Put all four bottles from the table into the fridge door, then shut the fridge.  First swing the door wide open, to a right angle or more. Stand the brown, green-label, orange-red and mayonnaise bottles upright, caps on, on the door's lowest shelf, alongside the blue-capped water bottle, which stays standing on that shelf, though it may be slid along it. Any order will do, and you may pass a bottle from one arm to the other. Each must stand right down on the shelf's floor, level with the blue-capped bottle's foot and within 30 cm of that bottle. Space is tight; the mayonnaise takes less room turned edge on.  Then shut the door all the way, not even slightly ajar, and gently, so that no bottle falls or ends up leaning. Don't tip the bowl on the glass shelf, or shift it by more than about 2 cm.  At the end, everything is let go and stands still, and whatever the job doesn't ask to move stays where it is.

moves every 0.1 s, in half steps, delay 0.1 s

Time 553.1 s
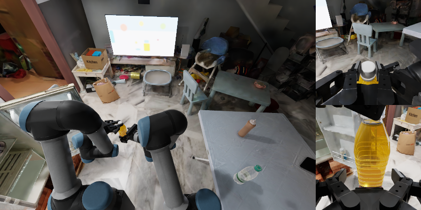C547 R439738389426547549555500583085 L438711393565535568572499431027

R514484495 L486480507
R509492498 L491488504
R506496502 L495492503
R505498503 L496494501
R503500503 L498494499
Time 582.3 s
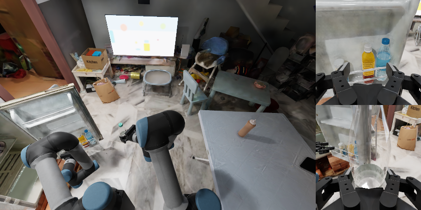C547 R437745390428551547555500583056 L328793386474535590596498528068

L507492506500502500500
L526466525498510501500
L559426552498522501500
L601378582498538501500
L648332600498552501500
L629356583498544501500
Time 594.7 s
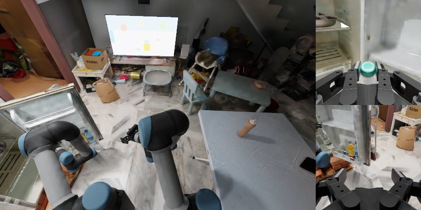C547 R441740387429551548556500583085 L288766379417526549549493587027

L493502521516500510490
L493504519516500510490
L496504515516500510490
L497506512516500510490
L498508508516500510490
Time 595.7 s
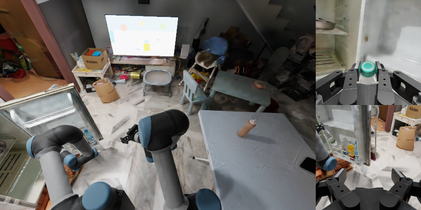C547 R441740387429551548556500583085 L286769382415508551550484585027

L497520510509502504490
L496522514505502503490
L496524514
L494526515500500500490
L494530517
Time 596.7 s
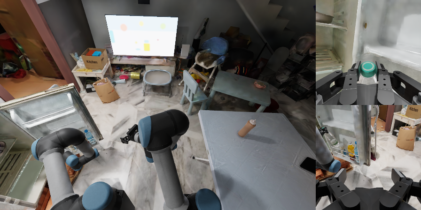C547 R441740387429551548556500583085 L284777386415507552550483585027

L488520532484502492490
L485518533484502492490
L485514535484502492490
L484510537484500492490
L484508539484500492490
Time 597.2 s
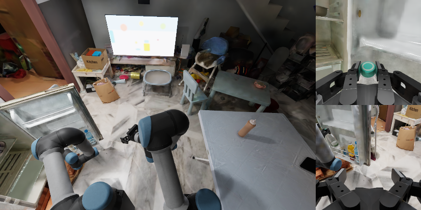C547 R441740387429551548556500583085 L282781390415515551550488586027

L484508539482500491490
L484508539484502492490
L485512535484502492490
L485514533486502492490
L486516531486502492490
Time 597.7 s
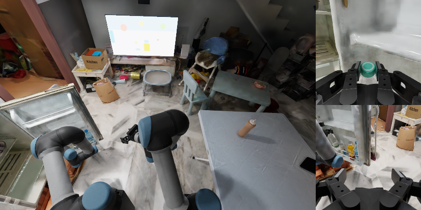C547 R441740387429551548556500583085 L279784394416524549549494587027

L488518532487500493490
L488520530487500493490
L488520530487500495490
L488520530489502495490
L489522528489502495490
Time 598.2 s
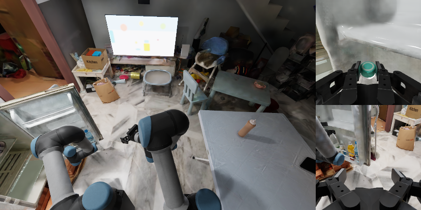C547 R441740387429551548556500583085 L278788398418532547549498587027

L492524525491502496490
L495528519493502496490
L498524514495500497490
L499524510
L502524509
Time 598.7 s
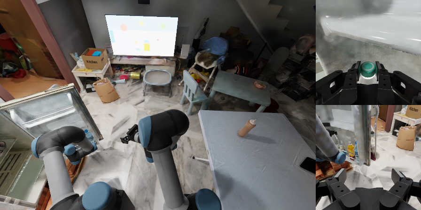C547 R441740387429551548556500583085 L276792401419536546550501587027

L502524507
L503524505
L503522505
L501520502
L501518502
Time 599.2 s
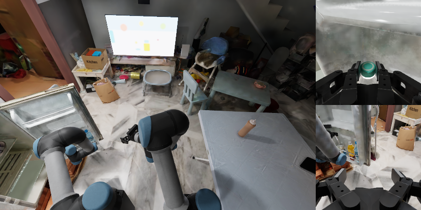C547 R441740387429551548556500583085 L276795401419536546549501587027

L501516502
L501516502
L501514502
L501512502
L501510502
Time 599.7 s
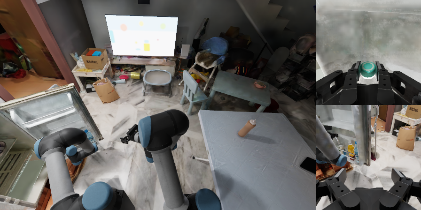C547 R441740387429551548556500583085 L276798401419537545549501587027

L501510502
L501508502
L501506502
L501506502
L501506504
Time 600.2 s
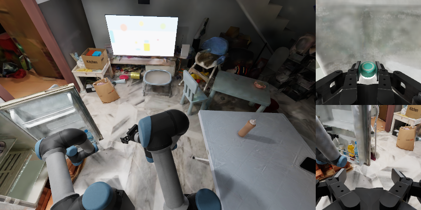C547 R441740387429551548556500583085 L276800401419537545549501587027

L501506504
L501506502
L501506502
L501506502
L501506502
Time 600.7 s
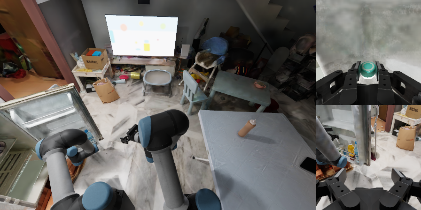C547 R441740387429551548556500583085 L276801401419536546549501587027

L501506502
L503506503
L503506503
L504506501
L504506501
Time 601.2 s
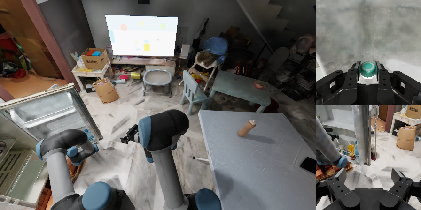C547 R441740387429551548556500583085 L276801401419536546549501587027

L504506501
L504506501
L504506501
L504506501
L504506501
L504506501
L504506501
L504506501
L504506501
L504506501
R512498511500504500500 L504506501
R547494543501514498500 L504506501
R602488586499532498500 L504506499
R675480636499552498500 L504506499
R758470678499574498500 L504506499
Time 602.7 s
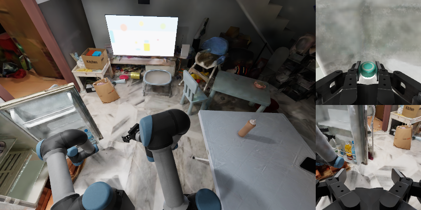C547 R446740392432552551560500580085 L276801402418536546549501587027

R724474649499564498500 L504506499
R789466662499580498500 L504506499
R722472615501560498500 L504506499
R800464625501578498500 L504506499
R737472590501560498500 L502506499
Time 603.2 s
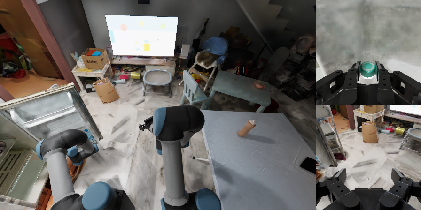C547 R478737413452553570582500557085 L276801402419536546549501587027

R827462593501582498500 L502506499
R758468565501564498500 L502506499
R849458555502586499500 L504506499
R774466536502568499500 L502506499
R707474521502550501500 L502506499
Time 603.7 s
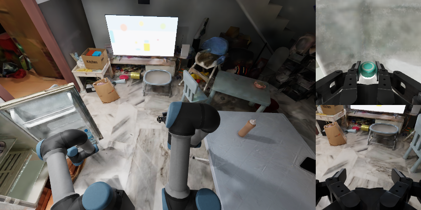C547 R524732428484554583598499520085 L276801402419536546549501587027

R781464500502570501500 L502506499
R720470495502554501500 L502506499
R827458467504582499500 L502506499
R763466467504566499500 L504506499
R700472469502550499500 L502506499
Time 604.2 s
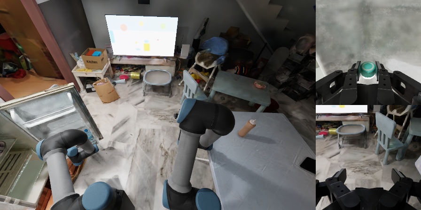C547 R563728429512553584599498487085 L276801402419536546549501587027

R761464433504566499500 L502506499
R703470443502552499500 L502506499
R783458396505576497500 L502506499
R723464411504560499500 L502506499
R774456367505578497500 L502506499
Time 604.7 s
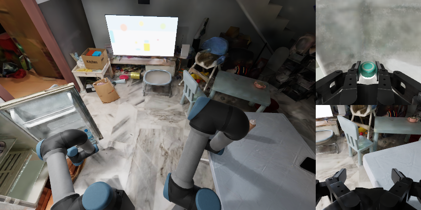C547 R599724421538552576590498456085 L276801402419536546549501587027

R708466391505560497500 L502506499
R739460351507572498500 L502506499
R677468383505554497500 L504506499
R693464352505562497500 L504506499
R689462338505564495500 L502506499
